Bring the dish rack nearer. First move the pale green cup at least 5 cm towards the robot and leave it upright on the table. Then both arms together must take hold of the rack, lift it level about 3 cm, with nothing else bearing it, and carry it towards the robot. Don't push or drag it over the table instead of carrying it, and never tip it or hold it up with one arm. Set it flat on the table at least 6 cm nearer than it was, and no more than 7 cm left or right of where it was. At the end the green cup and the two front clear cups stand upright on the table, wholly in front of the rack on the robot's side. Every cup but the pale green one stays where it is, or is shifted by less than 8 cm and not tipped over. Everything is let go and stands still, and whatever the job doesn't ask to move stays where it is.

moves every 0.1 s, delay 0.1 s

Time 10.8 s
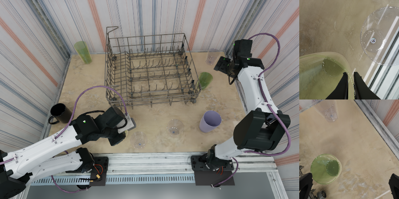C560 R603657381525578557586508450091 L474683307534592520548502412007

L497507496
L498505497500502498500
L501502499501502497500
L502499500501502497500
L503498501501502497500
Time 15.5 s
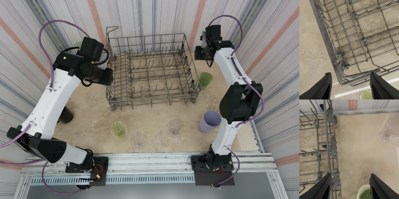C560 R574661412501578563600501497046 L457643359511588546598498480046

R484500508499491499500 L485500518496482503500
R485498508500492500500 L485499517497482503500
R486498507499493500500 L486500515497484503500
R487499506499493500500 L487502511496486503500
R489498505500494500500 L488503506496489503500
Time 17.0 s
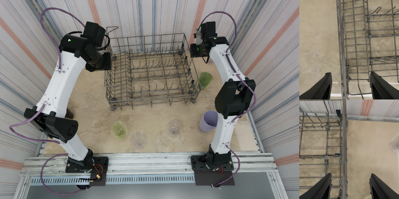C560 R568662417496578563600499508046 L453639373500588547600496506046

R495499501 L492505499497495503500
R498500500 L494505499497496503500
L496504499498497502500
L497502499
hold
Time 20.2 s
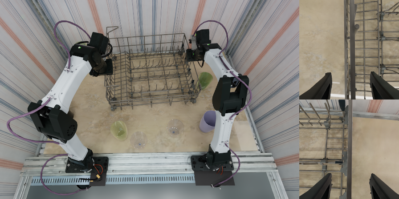C560 R565674422493578563599500511046 L449654377495589545599500511046

R501502499 L501501500
hold
hold
hold
R500500499499501500460 L500501500500499501460
R500500499499501500460 L500501500500499501460
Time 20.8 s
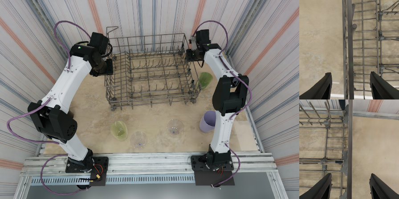C560 R565675422493578562599500511035 L450654377496589544599499510036

R501500499499501500474 L500501500500499500475
R503499500499500499493 L499501500500499501494
R502500499499500500493 L499501500500499501494
R502499499499500500493 L499501500500499501494
R501496499 L499498499
R501492499 L499494499
R500486499 L499488499
R500480499 L499482499
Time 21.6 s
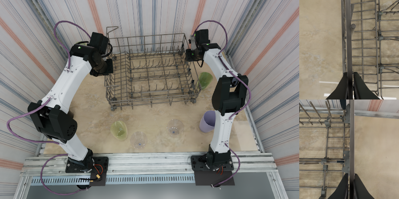C560 R565675422494579562599500510007 L450654377497590544599499510007

R499475499 L499476499
R500470499 L498471499
R500468500504499500493 L498469499
R500466500505499500493 L498467499505500500494
R500466500506499500493 L499467500506500499494
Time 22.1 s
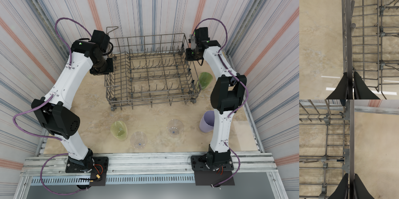C560 R565675422494582558599500510007 L450654377496592538599501510007

R500466501506499500493 L499467502508500499494
R500466502507500501493 L499467504509499500494
R500466503508500501493 L498467505510499500494
R499466503508500501493 L498467505510499500494
R500466503508500501493 L498467506510499500494
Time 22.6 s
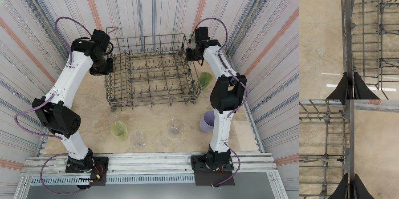C560 R565675421494583556599500511007 L450654376496593536599501510007

R500467504508500501493 L498468506510499500494
R500468505509500501493 L498470508511500500494
R501469507509500500493 L499474511512500499494
R501470509510501500493 L499478513512500499494
R502470509510501500493 L499479513511499499494
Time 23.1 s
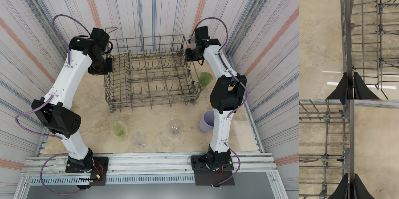C560 R564674419493584554599501511007 L450651374495594534599501510007

R502471509510500500493 L499480513511499499494
R502471509510500499493 L499482512510499499494
R502472509510500499493 L500485511509499499494
R502472510510500499493 L500487510508499499494
R502473509510500499493 L500488509508499499494
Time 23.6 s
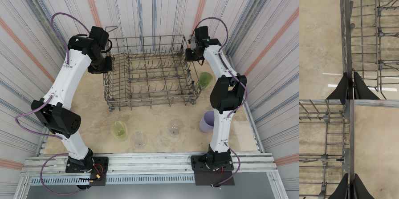C560 R564674419492584554599502511007 L450650374495593537600501509007

R502474509510500499493 L500489509507499499494
R501477509509500499493 L500491508506499499494
R500484509507499499493 L500495507505499499494
R499492509505499500493 L500499506502499499494
R498499507503498500493 L500502504
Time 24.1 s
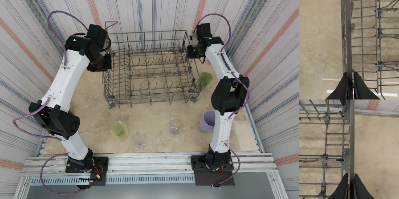C560 R565668420494581559600500510007 L450646376496590543600500509007

R498502505 L500504502
R498502505 L500504502
R498502505 L500504502
R498502505 L500504502
R498501505 L500504502
R498501505 L500504502
R498501505 L500504501
R498501505 L500503501
R498501505 L500504501
R498501505 L501504501
R499501500 L501504499
R500501496502500500493 L501504496
R501501486 L501504489500500499494
R503502476501501500493 L501504482499501499494
R504498466501502500493 L501503475500502499494
R504491461502502500493 L501498470501503500494
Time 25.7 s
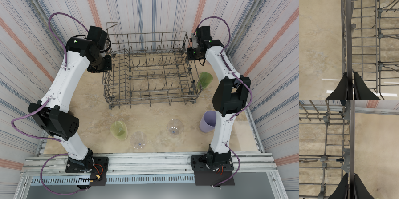C560 R566671417495581558600500509007 L450648375497591542600500508007

R504487462504502500493 L500494470503503500494
R503487465505503500493 L499493473504503501494
R501493472505502501493 L498497479504503501494
R501502478503502500493 L498503484503502502494
R500513486 L498511490502502502494
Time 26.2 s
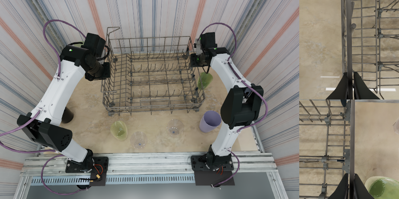C560 R568667404496580560600500506007 L451647365500591542600498506007

R500520490 L498516494501501503494
R500519493 L498514496501501503494
R501517493 L498512497501501503494
R500512495 L498509497502501503494
R500512496 L498509498502501503494
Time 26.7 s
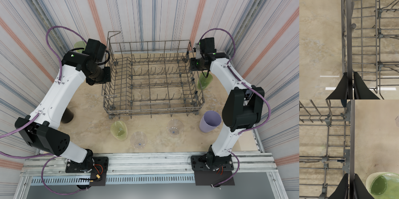C560 R568672402496580560600500506007 L451652363500591541600497505007

R500511496 L498508498502501503494
R500513495 L498509498502501503494
R500513495 L498510497502501503494
R500512495 L498508497502501503494
R500510495 L497507497501501503494
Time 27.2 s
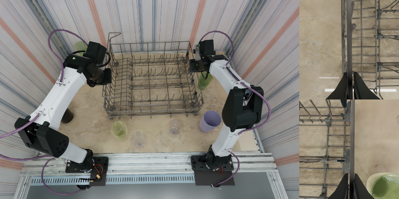C560 R568674402497580560600501505007 L451654364501590543600497505007

R500508495 L497507496500501503494
R500508495 L497507496500501504494
R500508495 L497507496500501504494
R500507495 L497507496500501504494
R501508496 L497507496499501504494
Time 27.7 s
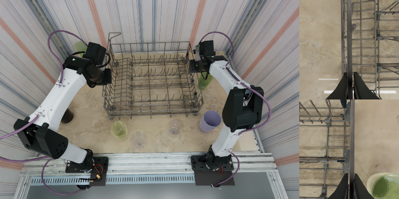C560 R568674401497579561600501505007 L451654364501590544600496505007

R501508498 L497507497498501504494
R500509499 L497507497498501504494
R500508499 L497507497497501503494
R500507499 L497506497497501503494
R500507499 L497506496497501503494
